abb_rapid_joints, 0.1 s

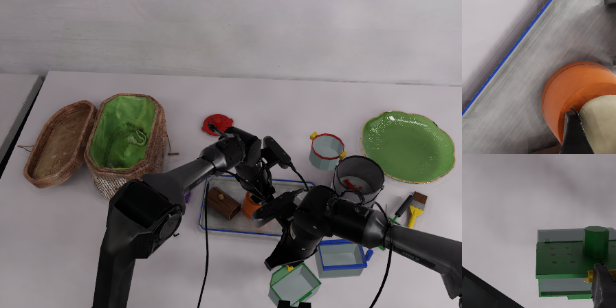R joints 56 90 -68 -2 66 20, 177 -40 138, 10 8 -99, 62 -78 0, 10. L joints -32 116 -90 -6 55 23, 367 25 71, 14 -20 -97, -82 -57 0, 43. Camera -217 56 957, 62 4 -78, 6 -100 0
T_ROB_R: MoveAbsJ [56.3,89.8,-68.3,-2.4,65.7,20.2], vmax, fine, tool0;
T_ROB_R: g_MoveTo 10.5;
T_ROB_L: MoveAbsJ [-32.2,115.9,-90.4,-5.8,54.8,23.5], vmax, fine, tool0;
T_ROB_L: g_MoveTo 43.0;

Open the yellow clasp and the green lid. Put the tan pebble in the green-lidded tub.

T_ROB_R: MoveAbsJ [55.6,91.2,-70.5,-2.4,66.0,19.2], vmax, fine, tool0;
T_ROB_R: g_MoveTo 0.0;
T_ROB_L: g_MoveTo 0.0;
